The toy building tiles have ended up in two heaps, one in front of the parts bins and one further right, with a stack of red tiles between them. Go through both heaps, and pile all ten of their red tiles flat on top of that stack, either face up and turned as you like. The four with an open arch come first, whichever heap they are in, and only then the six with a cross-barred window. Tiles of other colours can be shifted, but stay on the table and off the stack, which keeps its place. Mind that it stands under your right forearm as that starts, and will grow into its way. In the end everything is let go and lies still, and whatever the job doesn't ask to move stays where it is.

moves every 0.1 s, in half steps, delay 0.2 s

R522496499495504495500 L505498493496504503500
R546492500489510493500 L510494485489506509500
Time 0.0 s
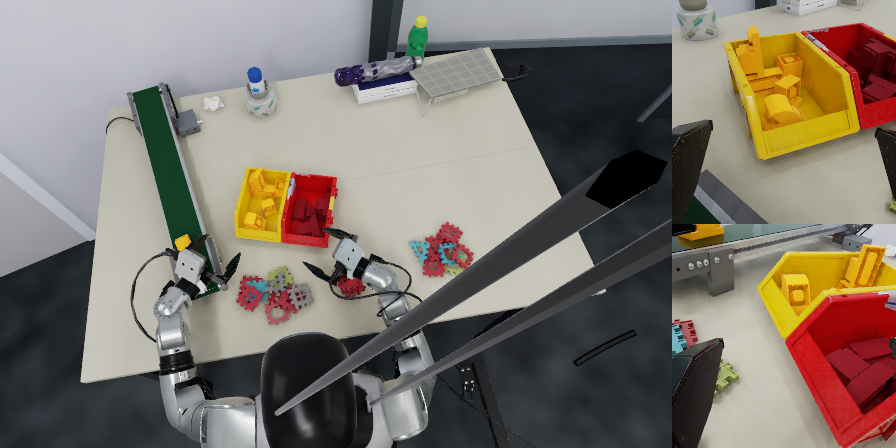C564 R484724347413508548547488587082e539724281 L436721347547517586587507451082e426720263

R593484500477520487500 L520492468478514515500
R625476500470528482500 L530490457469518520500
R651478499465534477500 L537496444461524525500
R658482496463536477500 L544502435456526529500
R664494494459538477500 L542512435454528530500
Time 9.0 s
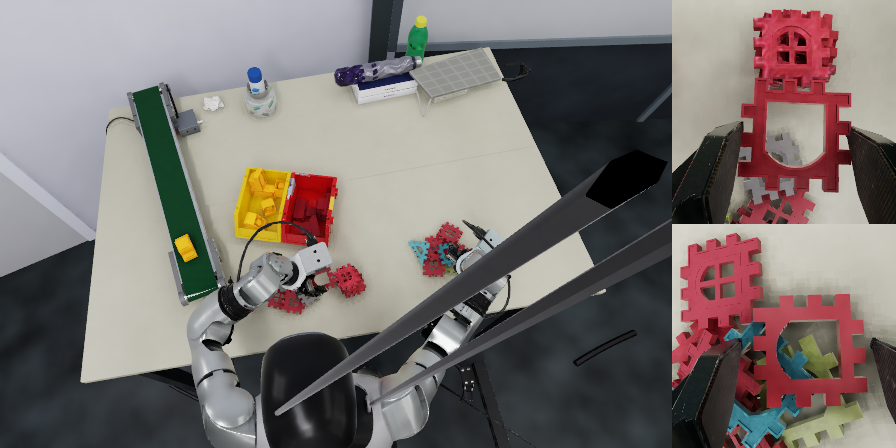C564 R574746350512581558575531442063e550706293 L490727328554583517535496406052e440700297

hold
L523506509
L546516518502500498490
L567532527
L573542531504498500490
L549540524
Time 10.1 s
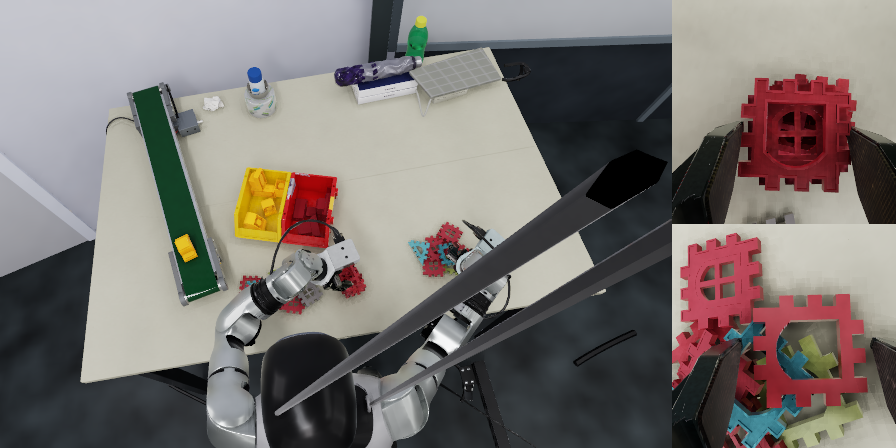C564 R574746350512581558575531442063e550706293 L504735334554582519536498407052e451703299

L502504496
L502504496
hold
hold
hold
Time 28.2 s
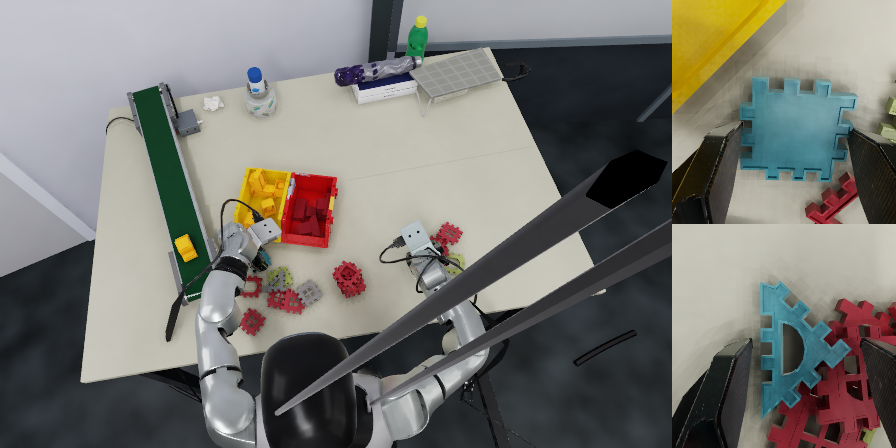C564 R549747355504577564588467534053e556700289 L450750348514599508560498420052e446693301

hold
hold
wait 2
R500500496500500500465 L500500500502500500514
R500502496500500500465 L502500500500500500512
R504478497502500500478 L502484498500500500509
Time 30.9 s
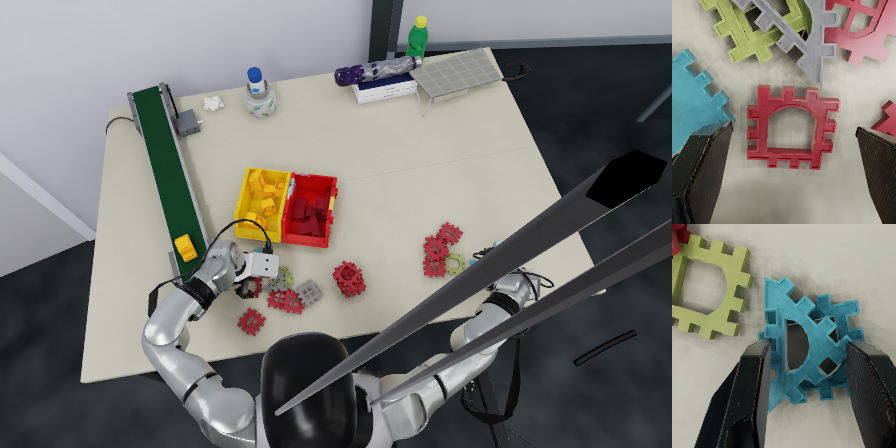C564 R584747339481582554598516510034e558694289 L450743331516599498500498400062e426687291

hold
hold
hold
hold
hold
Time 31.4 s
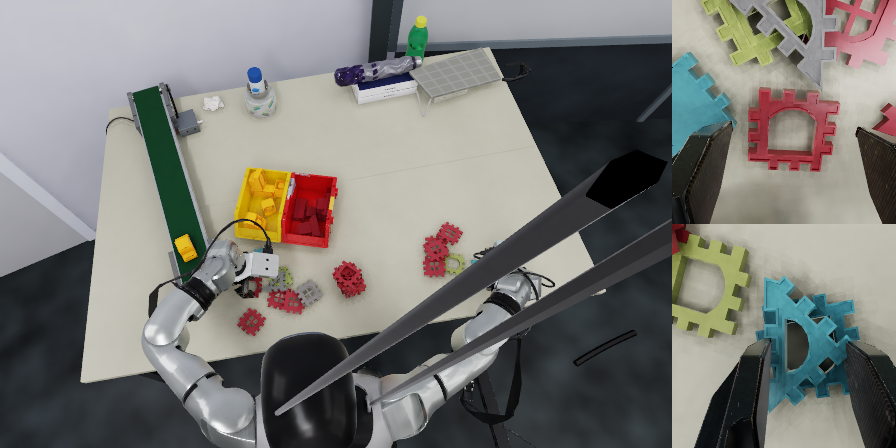C564 R584746339482582554598515510034e558693288 L450743331517599498500498400062e426688291

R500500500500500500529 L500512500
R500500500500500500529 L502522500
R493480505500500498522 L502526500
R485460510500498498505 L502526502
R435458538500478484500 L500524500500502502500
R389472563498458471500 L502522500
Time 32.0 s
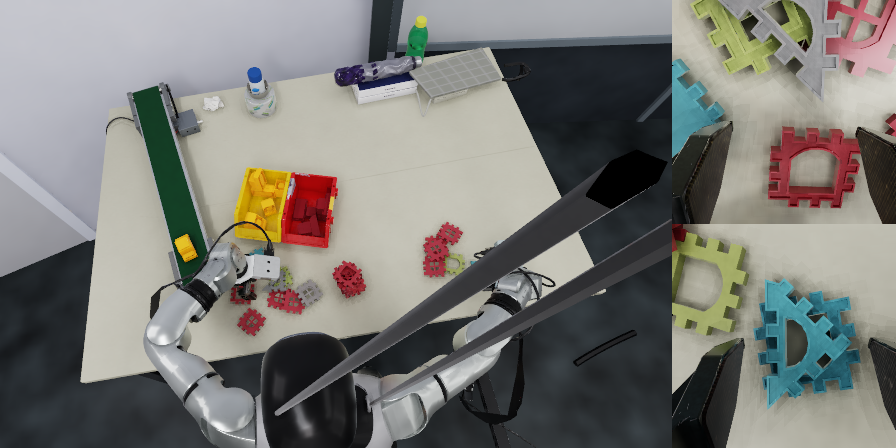C564 R585743339484583554599513510062e559693288 L450747331518598498500497400062e426689291

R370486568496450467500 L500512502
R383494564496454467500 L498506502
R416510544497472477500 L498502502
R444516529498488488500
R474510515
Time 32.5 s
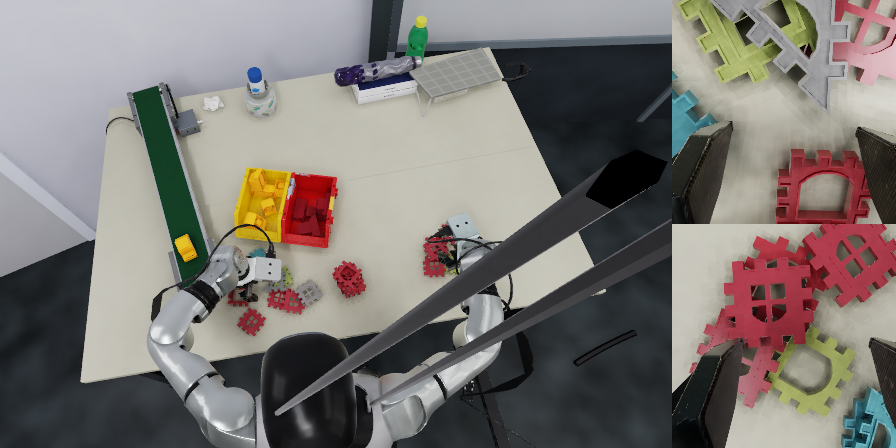C564 R561740352485587547592495539062e558690290 L451749331517598497500497400062e427691291

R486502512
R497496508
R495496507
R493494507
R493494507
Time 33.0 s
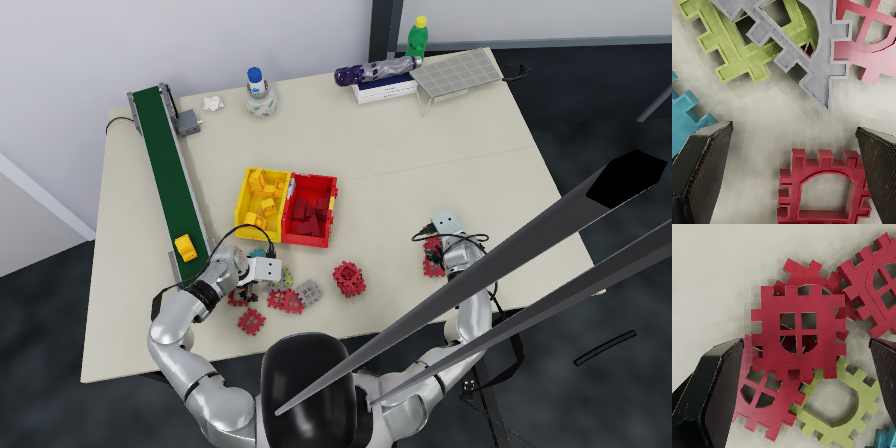C564 R559742353487588546592494539062e555692293 L451750331517599497499497400062e427691291

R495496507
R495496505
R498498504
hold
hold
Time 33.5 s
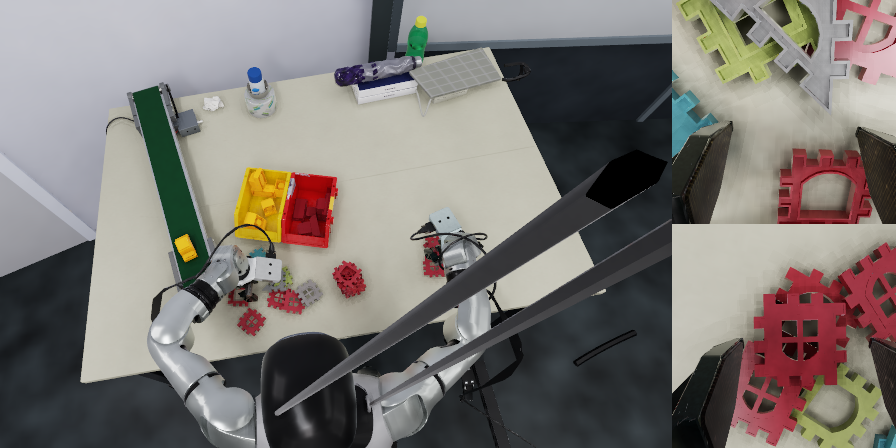C564 R558741354487587547592493539062e555692293 L451750331517599497499498400062e427690291

R498508500500498502500 L502482496
R498518500500498504500 L505462495
R500524500499498506500 L510456485505480493500
R502528498497498506500 L515464478508458485500
R504524499 L520474470511436477500
R502524496496498501500 L523482465509428475500
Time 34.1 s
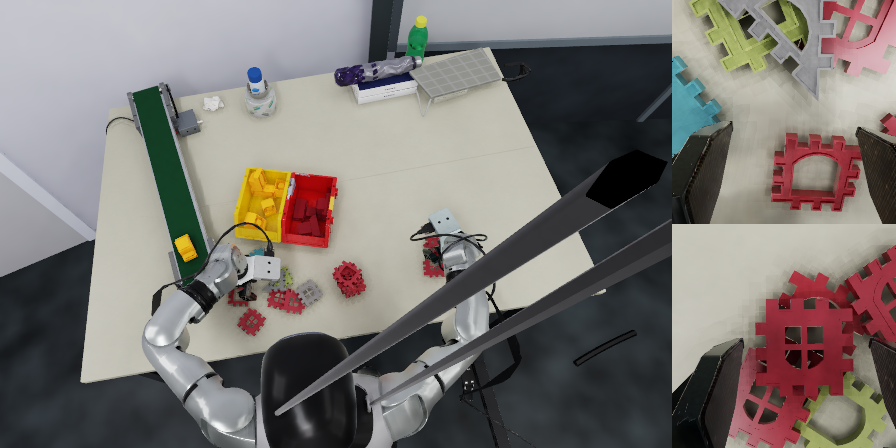C564 R558744355483587547592496540062e554693294 L451744329518598502510500400062e424689288

R502516496 L519482464511424475500
R503510494 L516480466513424475500
R502504496 L505480472513422475500
R502502498 L497478479515422476500
R500504496 L483476488525426481500
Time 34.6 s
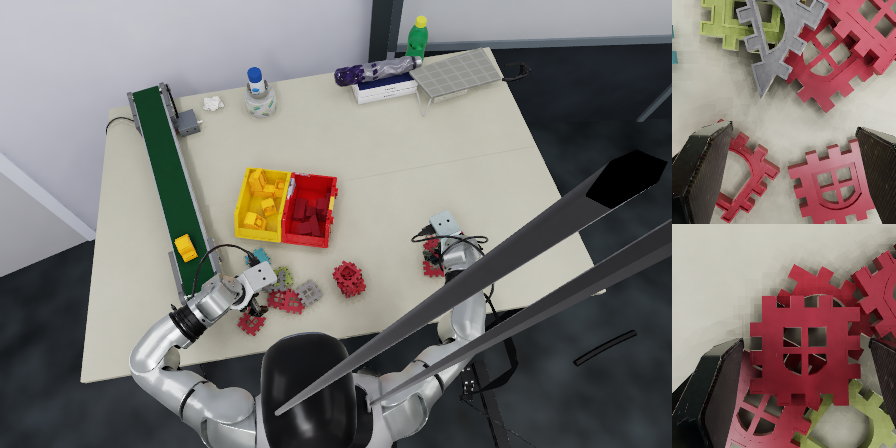C564 R558747354482587546592497540062e553694295 L454744321529593522563499422062e419697278

R502504496 L471478488532428486500
L461482491538430487500
L460486499540428487500
L457486509539434491500e501522415
L460488511535442490500e511522431
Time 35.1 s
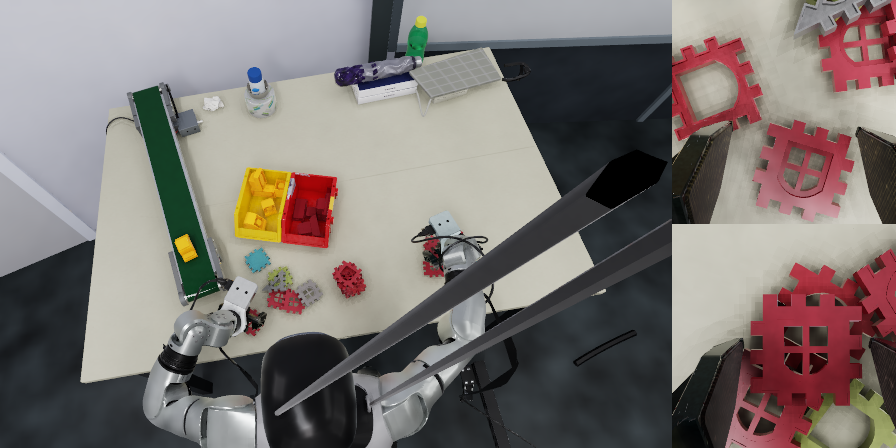C564 R558747354482587546591497541062e553694295 L447745316516584552595501469062e420712263

L465488510527458495500
L475490507521470497500
L486492502512486500500
L494496499506494501500
L500496498
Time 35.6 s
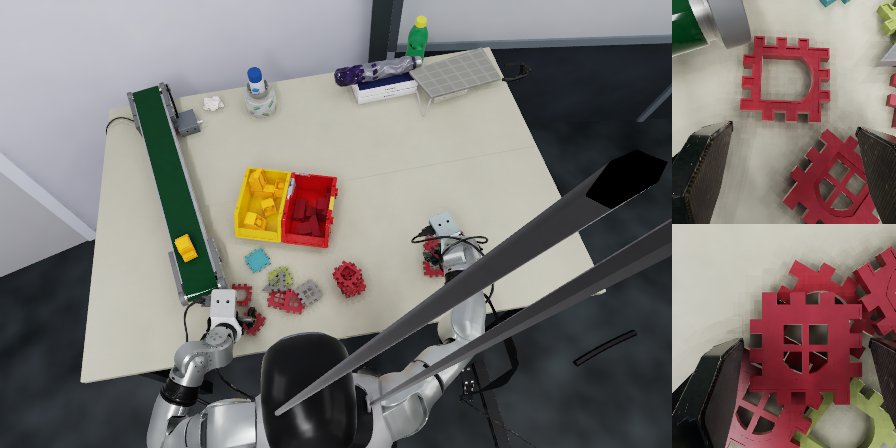C564 R558747354483587545591497541062e553694294 L441744318501573569600499500062e422716252

L504498497
L506498497
L507498495
L505500495
L502502496
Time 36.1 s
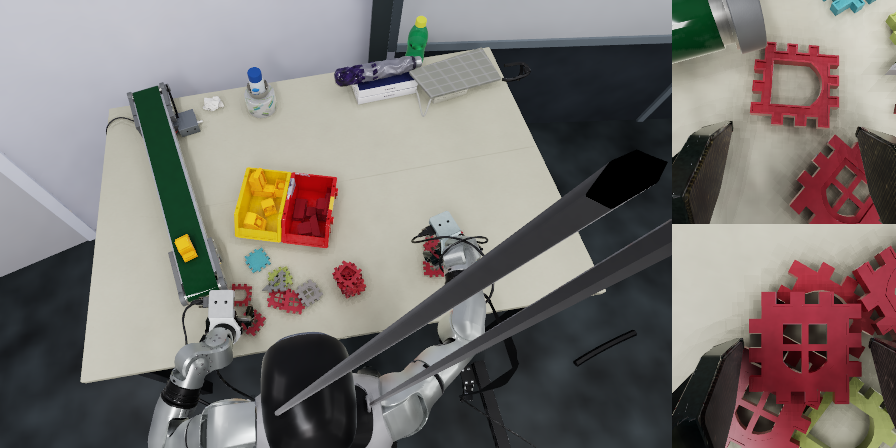C564 R558747354483587545591497541062e553694294 L440743318500572570600499501062e423717251

hold
hold
hold
R498500500500502500466 L501508510
R498498500500502500466 L501514522500502500500
R488480499502500502477 L498522528
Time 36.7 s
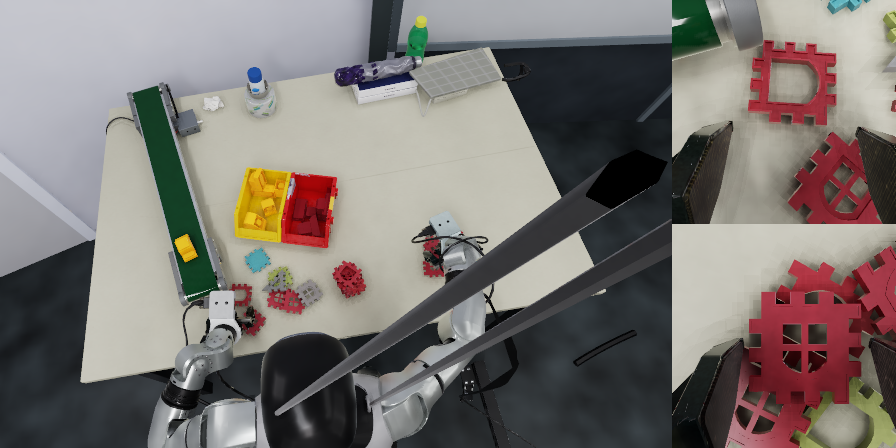C564 R558747354483587545591497541057e553694294 L441744318500572570600499500062e423717251

R478462497502500502477 L497526526
R433468492507500507477 L496524520
R387486486511500511490 L496520516
R378502489512498514490 L497512510
R400506495512498514490 L499506506
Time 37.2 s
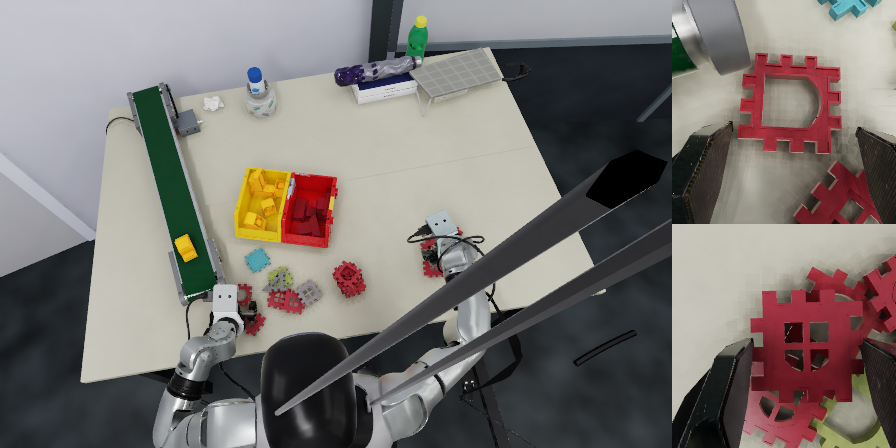C564 R553744352483587547592497540052e555694292 L441748322501572569600499499062e424718254

R443514503509498509490
R471520504505500505490
R489510507
R493504505
R498498504
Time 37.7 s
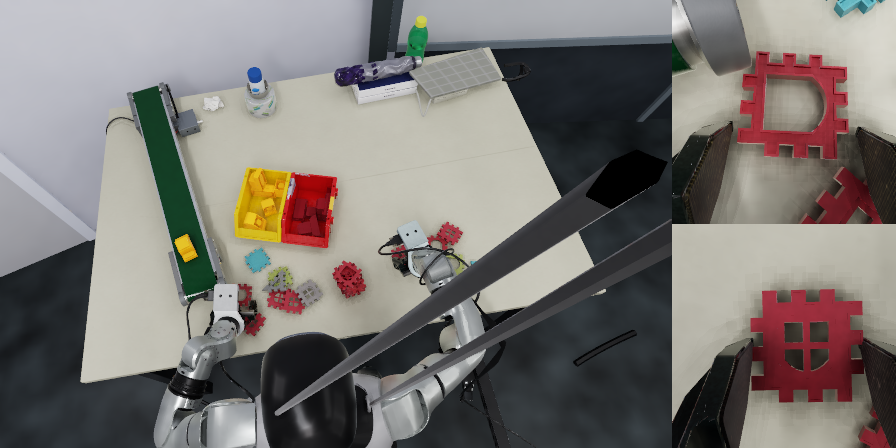C564 R538749350477583550591501541052e555700290 L441749323501572569600499499062e424718254

R496498503
R496498503
R496498503
R496498503
R498498504
hold
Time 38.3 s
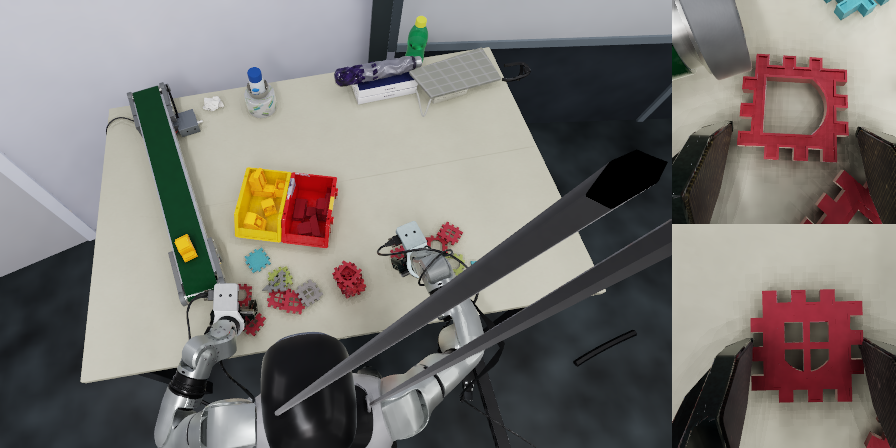C564 R537749350477583551591501540052e555701290 L441749323501572569600499499062e424719254

hold
hold
R500498500500498500514 L498498500500502500466
R500498500500498500512 L498498500500502500466
R500486500500500500509 L505482491500500500477
R502474500 L512466481500500500478
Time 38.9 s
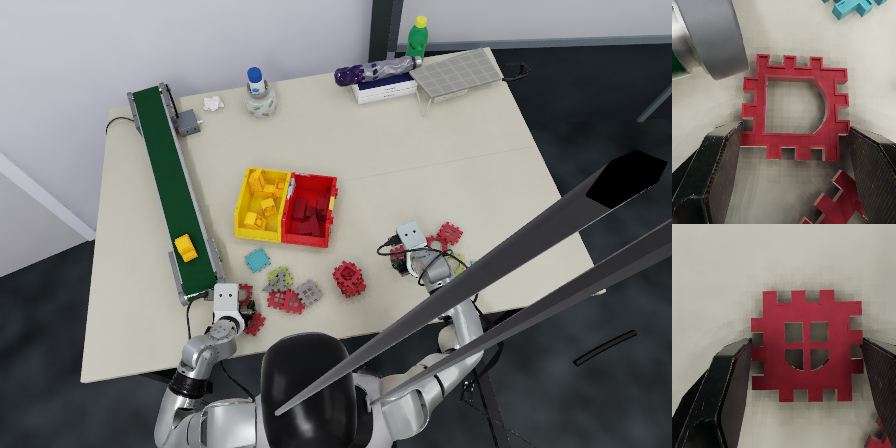C564 R537749351477583551591501541062e555700290 L441749323502572569600499498052e425719255

R514466502500508500500 L557450483500502500478
R526466505500516500500 L594446488
R551476510500534502500 L607454495509532495490
R573486513500550502500 L598468492515558494490
R581492514500556502500 L583470500525572497490
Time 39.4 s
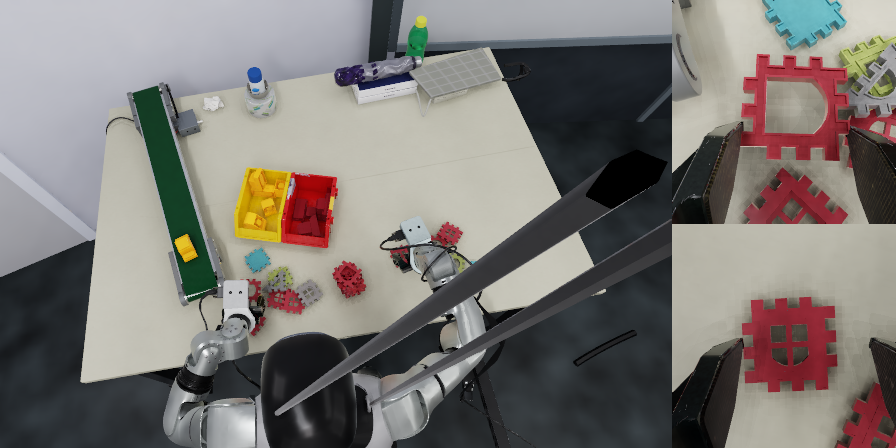C564 R541743352482583553595500533062e555699291 L454738323505569572600497495052e426720260

R575494513498554502500 L581464510531574496490
R559502509498544502500 L581464512514574504490
R546508506498536502500 L581464512499574512490
R528520502498520502500 L582476504480576518490e491424616
R516524504500508502500 L573494495469574522490e499410607
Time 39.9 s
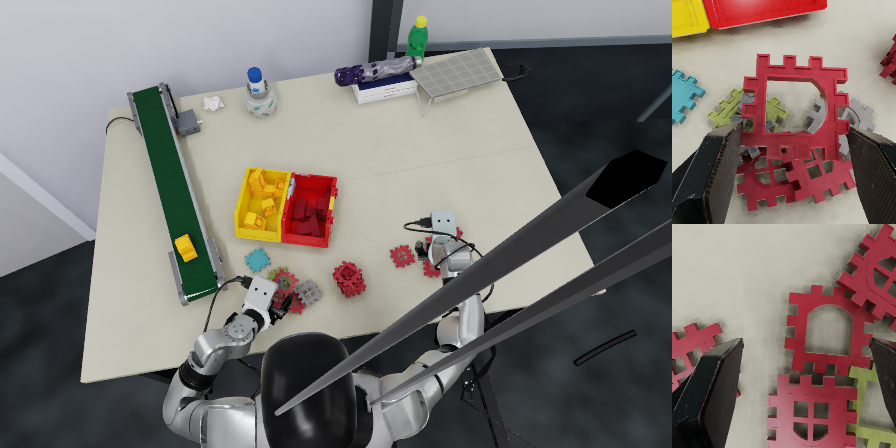C564 R557743355503583556600500496062e554699292 L472728327545557569583502444052e426716268

R508526503 L567502496471560519490
R502528500 L564508500476546513490
R500526496 L550512506485528508490
R500526496 L539512511491516505490
R500516496 L519508508496506501490
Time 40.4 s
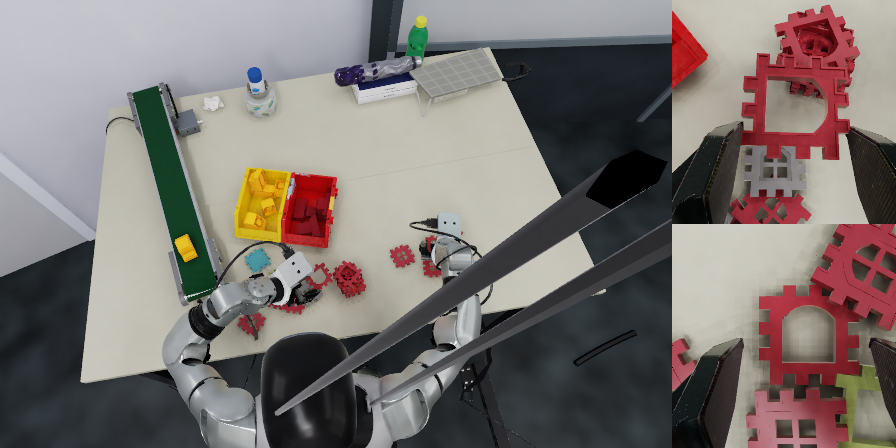C564 R559746356504582557600501492062e553700293 L487725327561570537552500414052e428703288

R500510496 L507502505e501488506
R500506496 L500496504e494488501
R500506496 L501494504
R500506496 L504494502
R500504496 L501494504
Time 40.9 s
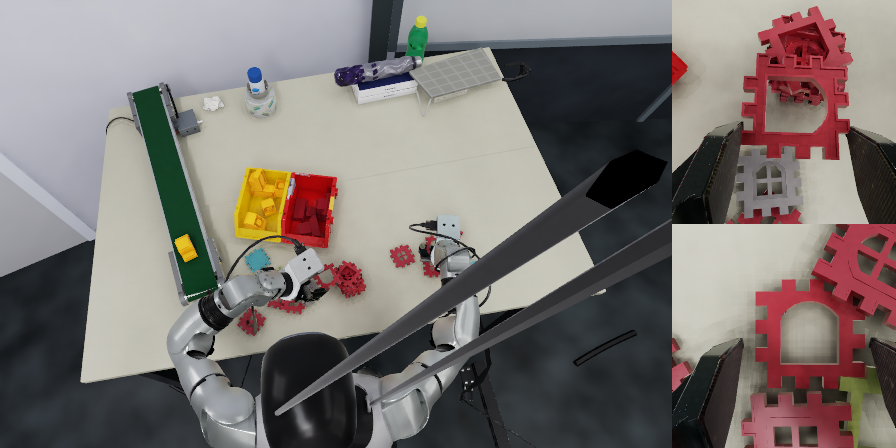C564 R559748356504582557600501492062e552701293 L490727328561572531547498412052e431701291

L501494504
L500494504
L500496502
hold
hold
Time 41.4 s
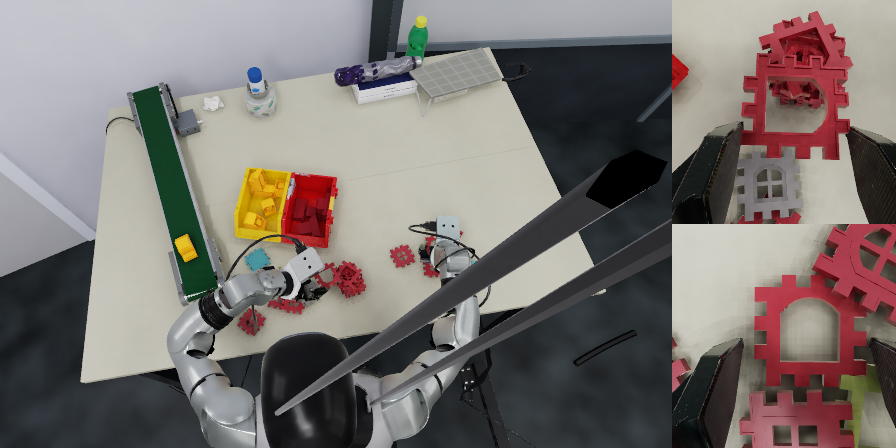C564 R559749356504583556600501492062e552701293 L490727328562572532548498412052e431701292

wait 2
L519504506
L541508513
L556518519
L556528521498500502490
L536532519
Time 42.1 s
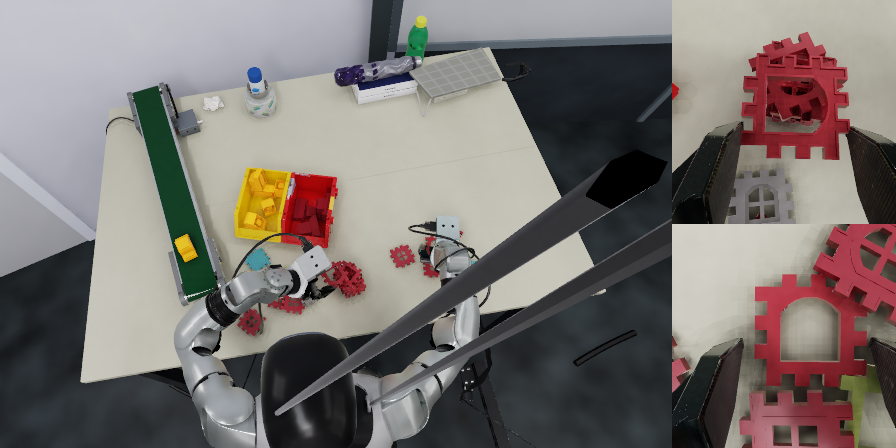C564 R559749355504583556600501492062e552701293 L497727329563571531546497411052e435701294

L519532512
L505522505
L504512499
L502506498
L502504498
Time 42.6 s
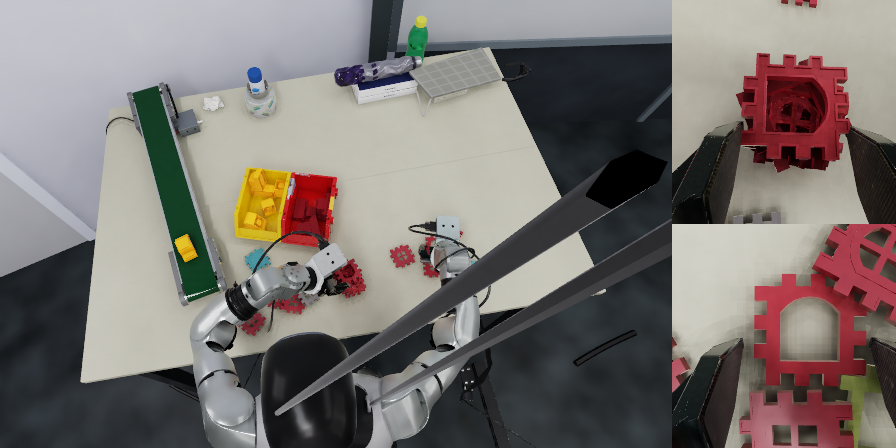C564 R559749355504583556600501492062e552701293 L501732332562572531547497412052e440703296

L502504498
L502504496
L500504498
hold
hold
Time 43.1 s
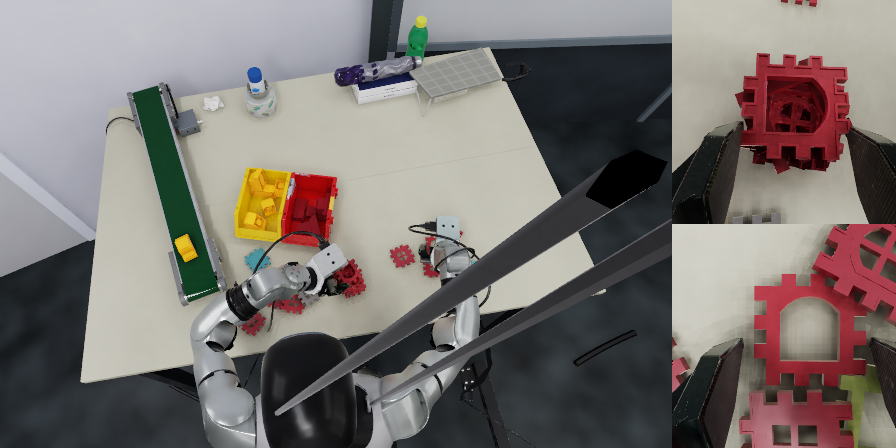C564 R559749355504583556600501492062e552701293 L502732332562572531547497412052e440703296

hold
hold
R500500502500500500466 L500500498500500500514
R502500502500500500466 L500498500500500500512
R486490502500500500477 L496482498500500500509
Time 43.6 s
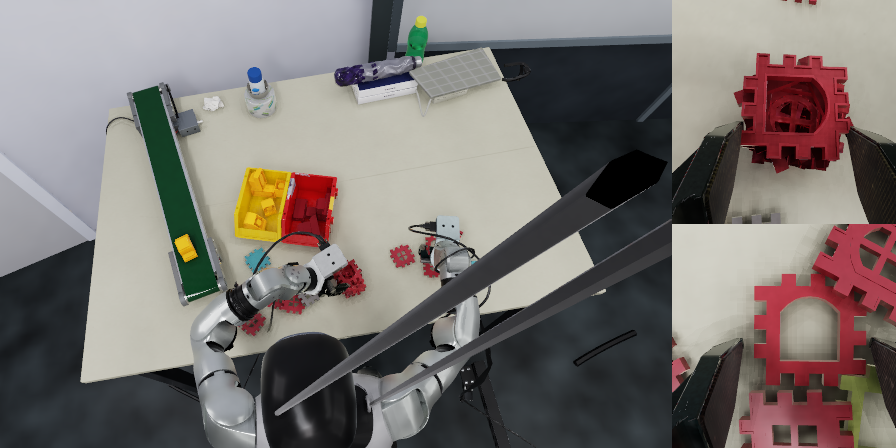C564 R559749355504583556600500492052e552701293 L502732332562572531547497412053e440703296

R469480504500500500477 L490466497
R449458492502486500477 L454464482498492502500
R434442480502472502490 L417476467495484505500
R419428456504448502490 L389500452493478507500
R407428438502430502490 L384514447493476509500e412494428
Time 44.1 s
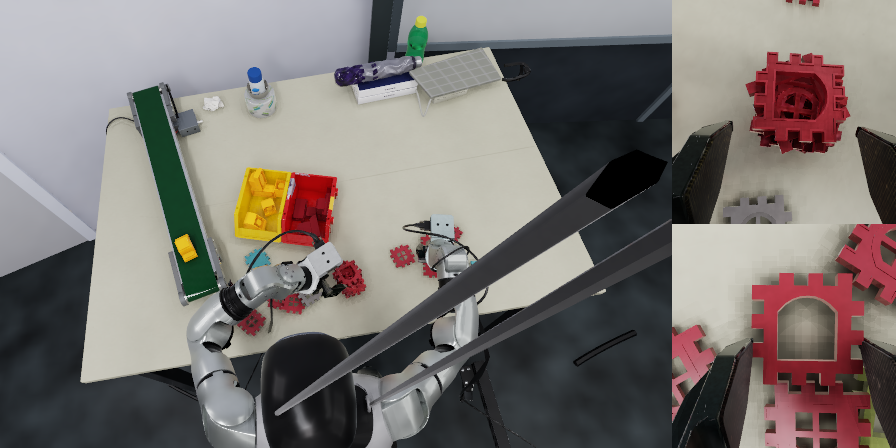C564 R554745354503583555600499496052e553700292 L496728331560573533550497414062e437702294

R396430426501420504490 L384530447495474509500e410486414
R388432425501416504490 L388538448493474509500
R396440428499418506490e525440479 L400544447493476507500
R406446432500418504490e520434482 L395540456497474508500
R414462447498436504490 L407534468499476508500
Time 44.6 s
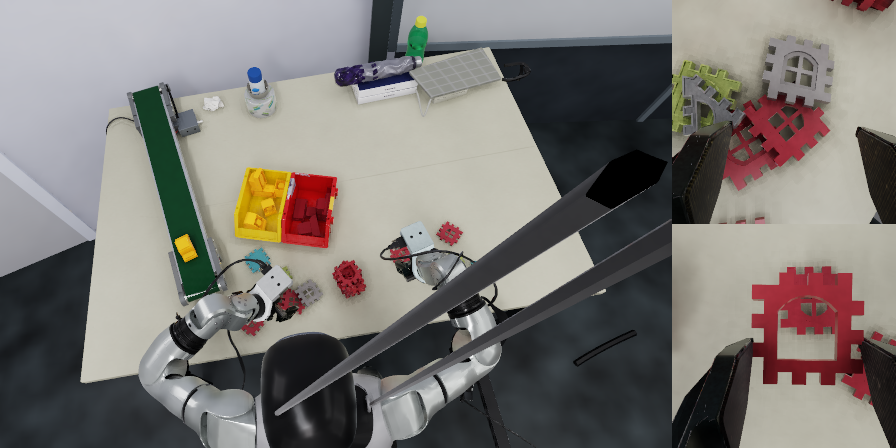C564 R534729339472583548586499552052e560694286 L467737317545581538569496428062e419700275

R412476459498450504490 L418526478503482506500
R434488480500472502490 L445516489506490503500
R449498488498482502490 L458512497506496501500
R472502497498492502490e493494511 L483502504
R488500500e500488502 L487500504
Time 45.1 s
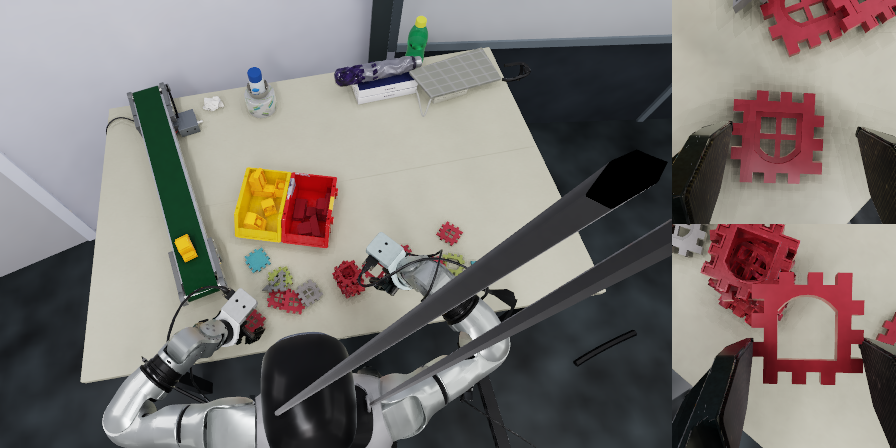C564 R518724331456583534562501578052e560687287 L451744310537583541578497437062e412696258

L492500503
R493498505 L492504499
R497494508 L490504499
R497494508 L492504499
R497494506 L494502499
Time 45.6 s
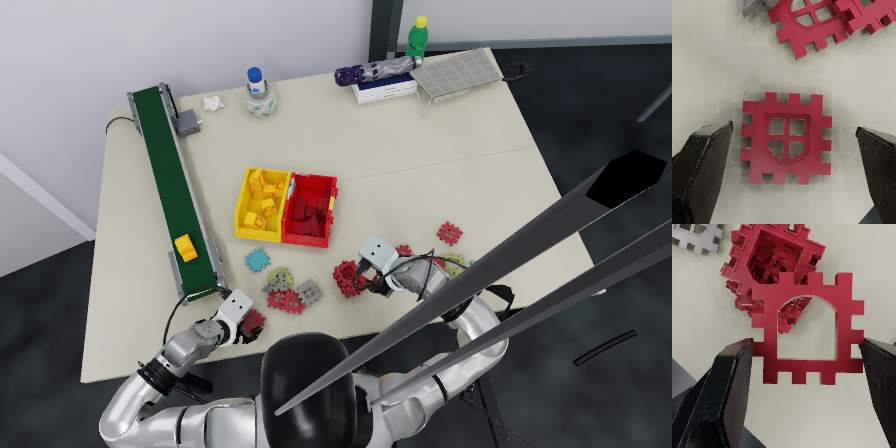C564 R516724331456584532561501580052e559686288 L450744311538582543577498437062e412695257

R498496504
R498496502
hold
hold
hold
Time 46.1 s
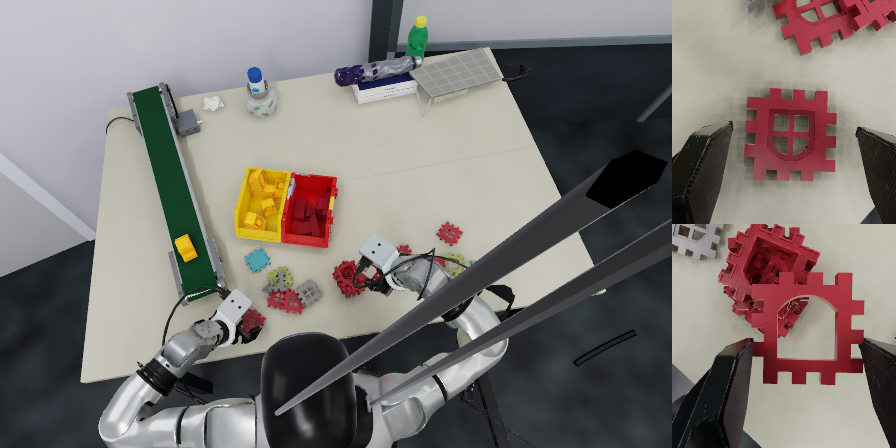C564 R516724331455583533561501579052e559687289 L449744311537582543578498437062e412695256

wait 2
R480506501 L500510500
R459510505 L500518502
R445520503496500498490 L502524502
R449530504495502493490e465508538 L504524500
R468536498495502493490e479502522 L504522500
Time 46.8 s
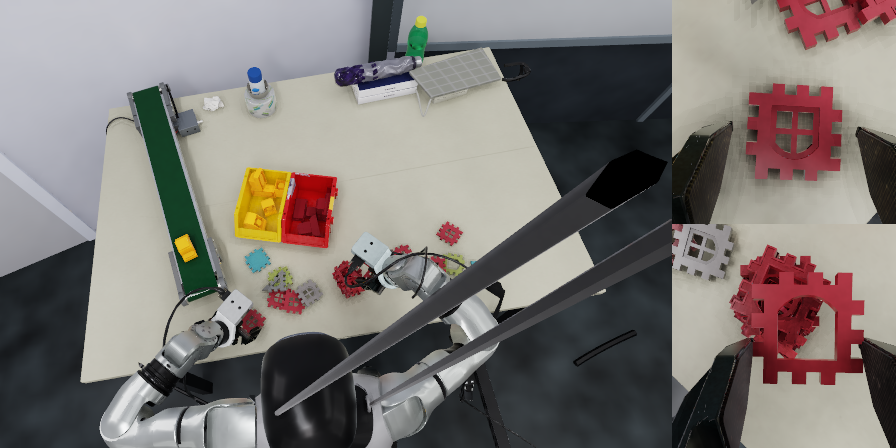C564 R509724333454582534561501580052e557689292 L449746311536583543578498438062e412696256

R486538496497502496490 L504518500
R495528495 L504512500
R498514498 L504506500
R500506498 L504502499
R500506498 L504502499
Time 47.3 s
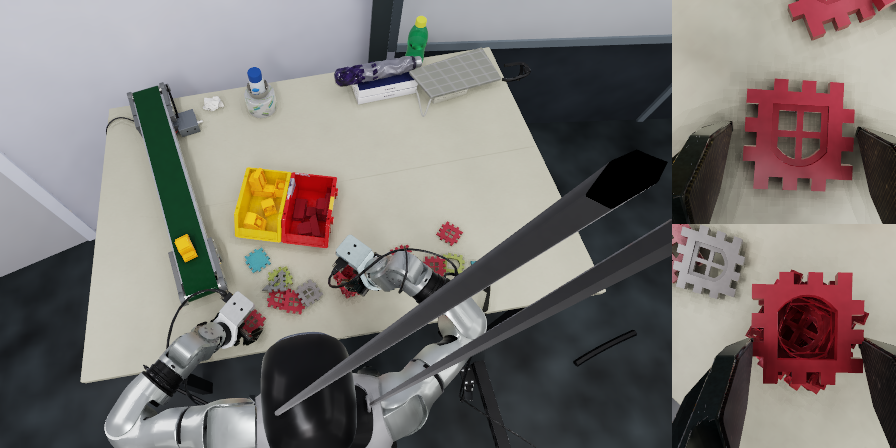C564 R505729333456583533561501579052e553690296 L449749311536583543578499438062e413698256

R500506498 L504502499
R500506496 L504502499
R500504496 L504502499
L504502499
L502502496
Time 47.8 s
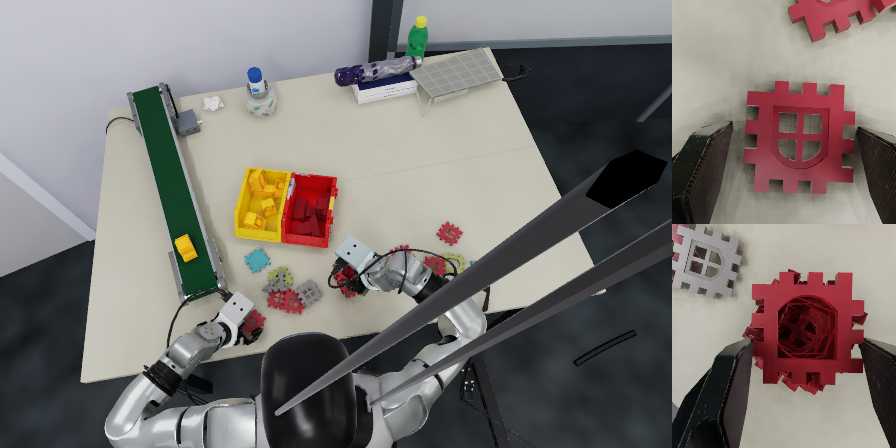C564 R505730333456584533561501579052e553690296 L449749311536583543578499437062e413698256

hold
hold
hold
R500500500500500500514 L499502494500500500466
R502498502500500500512 L499502492500500500466
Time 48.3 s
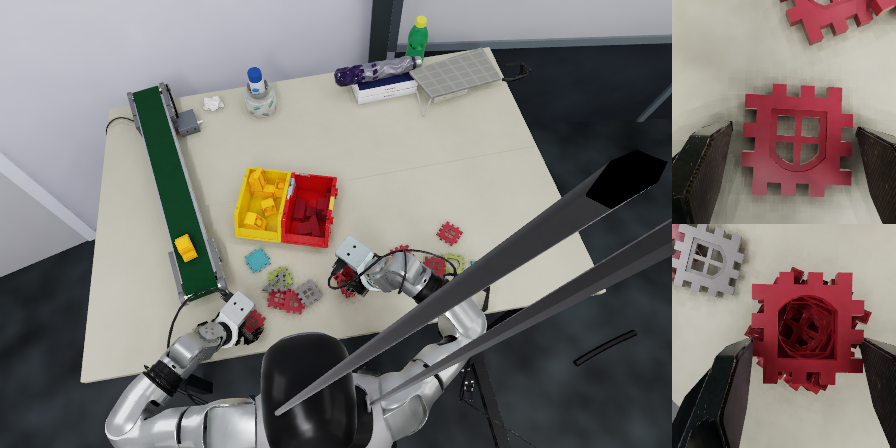C564 R505730332456584533561501579052e553690296 L449749311537582543578498437062e413698256

R504484502500500500509 L503480494500502500478
R506470503 L506458499498502502478
R534466518500512500500 L546434520500516500478
R558472534500522502500e518466482 L586422539504530499490
R586496551502534502500e526476473 L618430539498540500490
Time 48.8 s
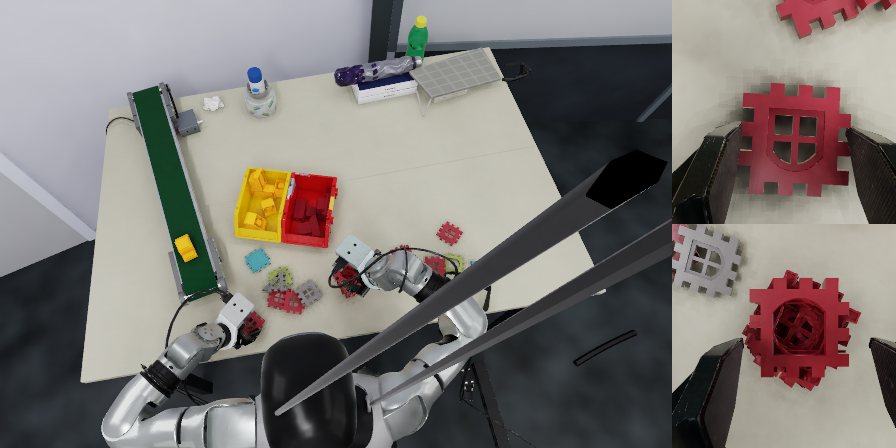C564 R506727333457584533562500579062e554689295 L451744312537583542576499435051e414697262

R597518563502538502500 L621444531492540503490
R595548560502542502500 L621448535489530505490
R597560561504544500500 L616448541491518505490
R588566555506544501500 L621458547492512503490e598440601
R580562554506542499500 L626468556494510503490e605434580
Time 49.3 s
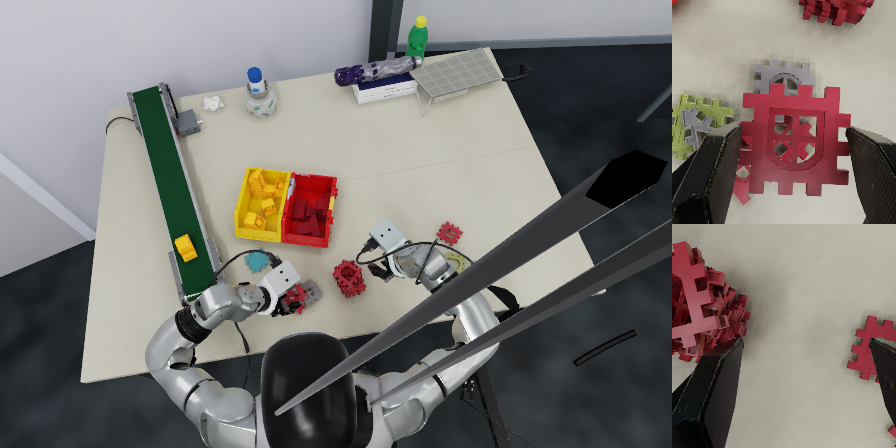C564 R526733343467584543581502558062e557687291 L481727323549581531554500416051e427697288

R556556539504526499500 L608494556496508501490
R539548525502514498500 L592512554498506500490
R523538511 L549516546
R509530505 L532510534506498499490
R506524503 L513508522506496499490
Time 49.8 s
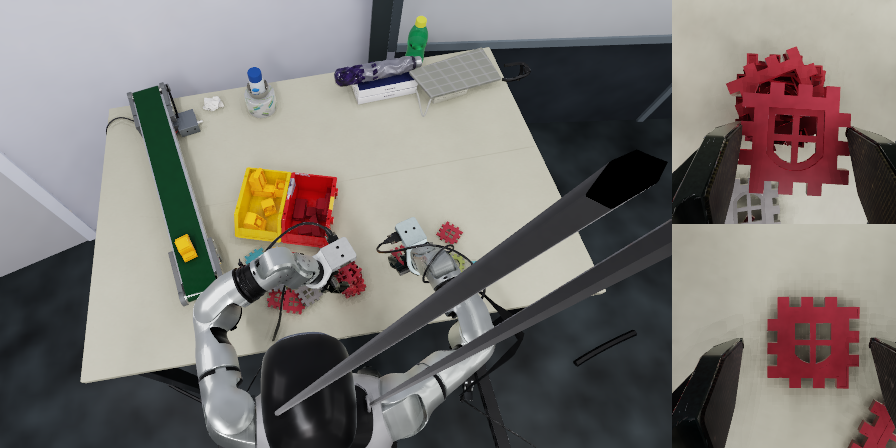C564 R537744350475583550591501542062e557693291 L502726330550584522546496411051e445690301

R502522502 L512508514506498497490
R504512502 L507502511506500497490
R502504502 L507492509506500497490
L503490506
L503490504
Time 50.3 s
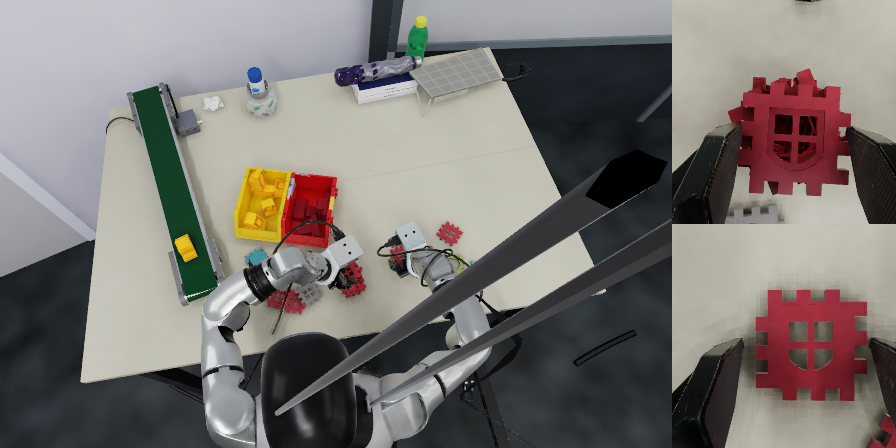C564 R537749351476583551591501542062e556695291 L505730333550583524547497412051e448691302

L503492504
L503490504
L503492504e500488502
L503492504
L504494502
L504496502
L502496502
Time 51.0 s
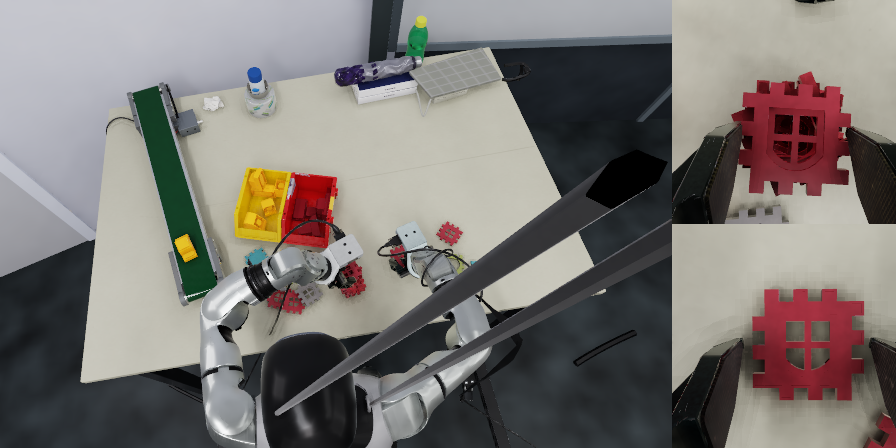C564 R537749351476583551591501542062e556695291 L505730334550583525547499412051e448690302

L502496502
hold
hold
hold
hold
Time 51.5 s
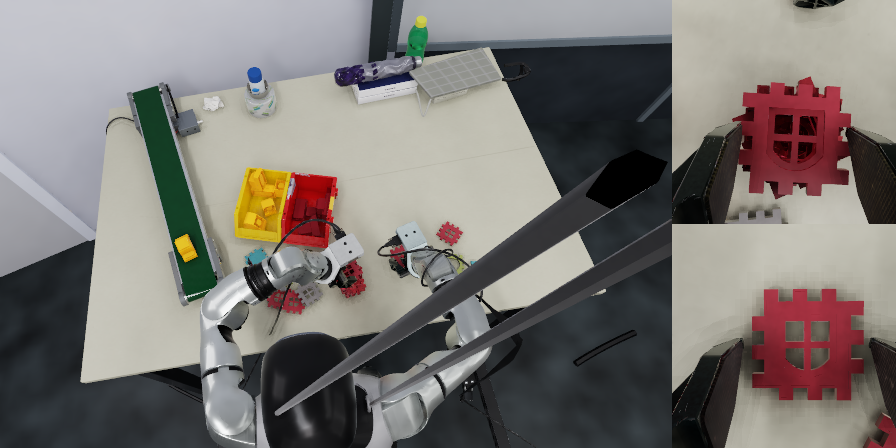C564 R538749351476583551591501542062e556695291 L505729334550583526547499412051e448690302

R500500500502500500466 L500500500500500500514
R500500500502500500466 L500500500500500500512
R500500502502500500477 L492482497500502500510
R500502502500500500477 L485462494500504502500
R498480498500500500477 L439472476499526508500
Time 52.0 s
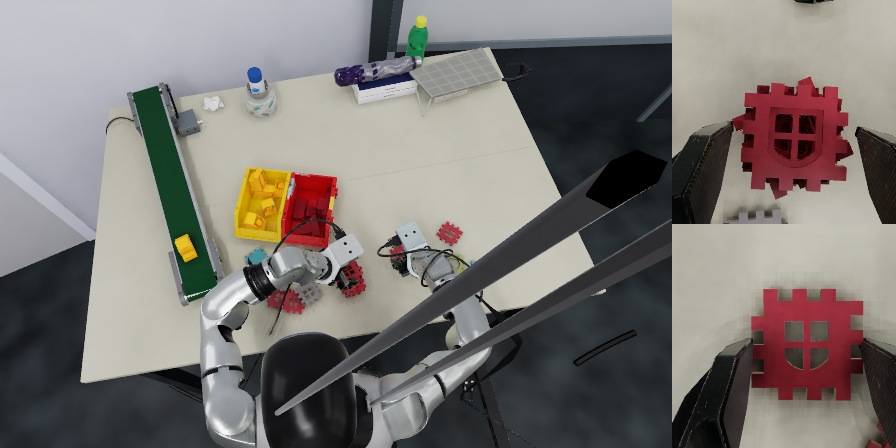C564 R537749351476583551591501542052e556695290 L505729334550583526547499412062e447689302

R497458496 L401494457498546514500
R473428470498484500490 L375544456501566522500
R450408451500468502490 L392580446499582524500
R428398428498452502490 L411590455499576522500
R412396416498444502490 L420588460499564520500
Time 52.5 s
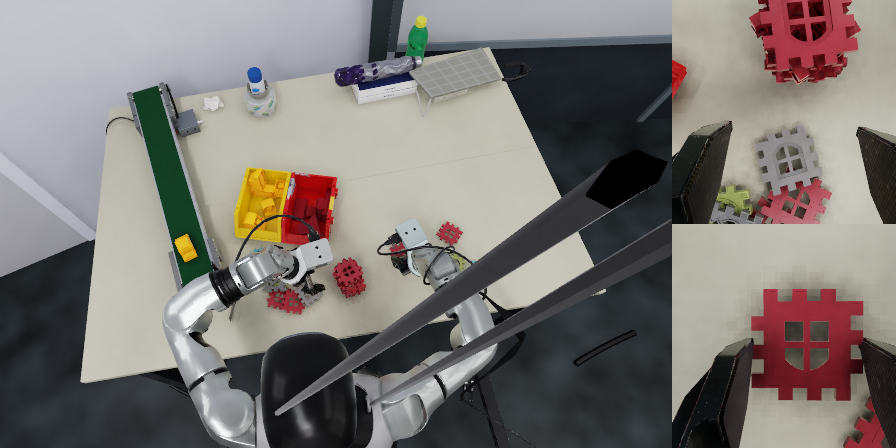C564 R535739347473583549587499548052e558690290 L485729328548587509518500402063e433683296

R391414424498448502490 L441562470500538512500
R379436434496454501490 L452544482501518506500
R386476461496468501490 L473522491
R408504480496478500490 L489512495
R444524493494492499490 L496504498
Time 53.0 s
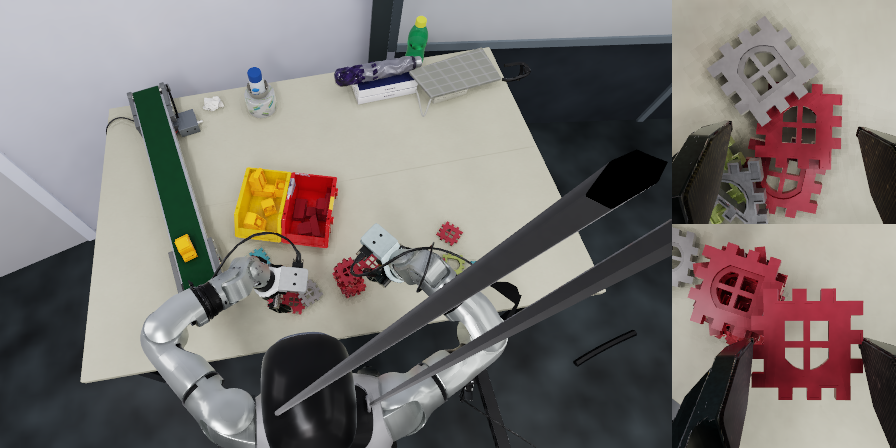C564 R511721335456582537564500577052e557683291 L473742322542591496490500400063e426685291

R472526498 L496504498
R492526501 L496504498
R494524499 L498504498
R498518500
R498508502
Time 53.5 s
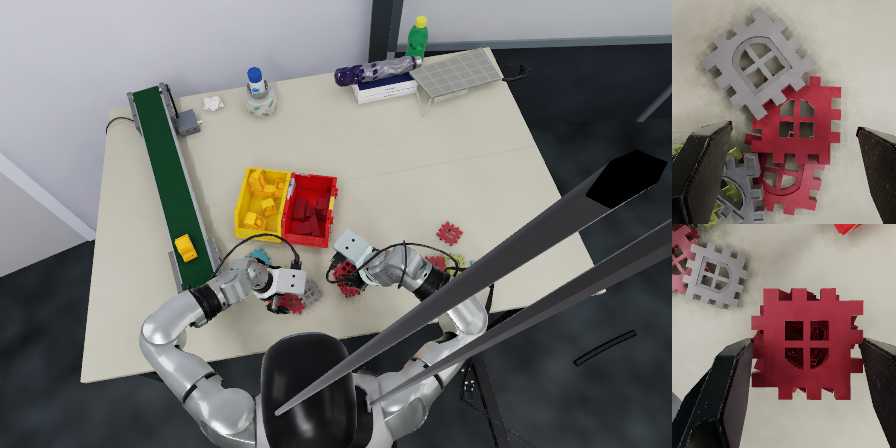C564 R504726333455583533561502579052e552686297 L472742322542591496490500401063e426685290

R498504502
R498502500
hold
hold
hold
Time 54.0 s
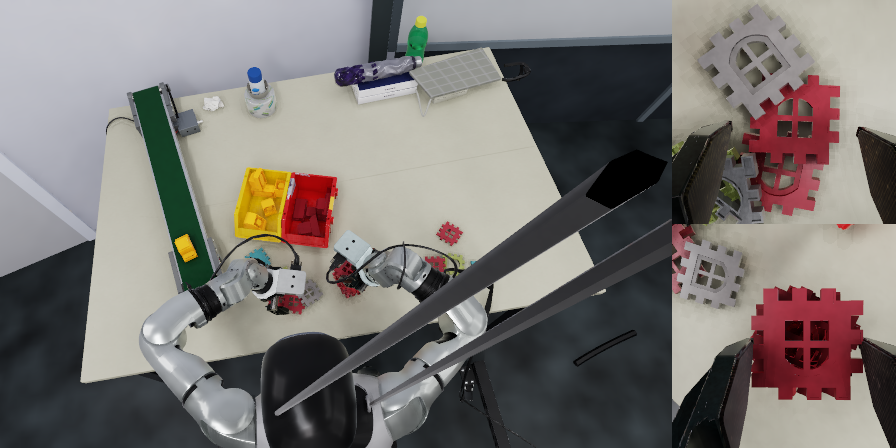C564 R504726334455583533562501579052e552687296 L472742322542591496490500401063e426686290

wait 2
R500500500500500500514 L500510500
R500500500500500500512 L498520500
R506482501500500500509 L498526500
R512464501 L498526504500498498500
R555466509497486490500 L500522502
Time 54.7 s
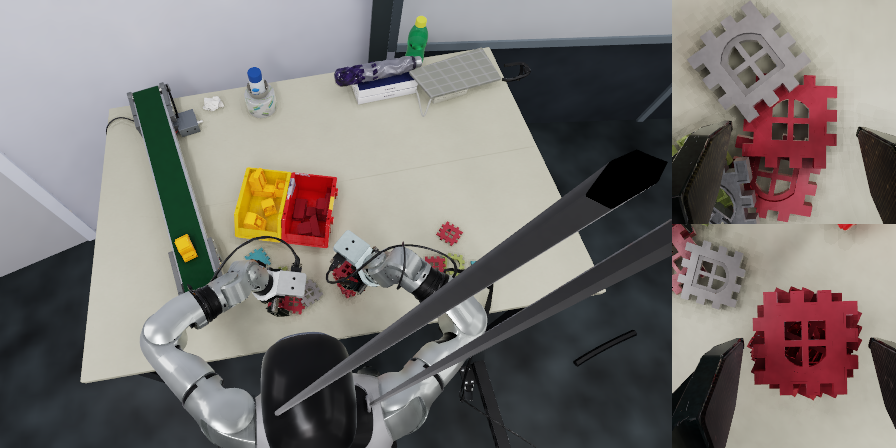C564 R504726334455583534562501579062e553686296 L472744321542591495490499401063e426687290

R594480518494474481500 L500520504
R635510533496464465500 L498512502
R641534530491456461500 L498506502
R646558528489452458500
R648568527489450458500
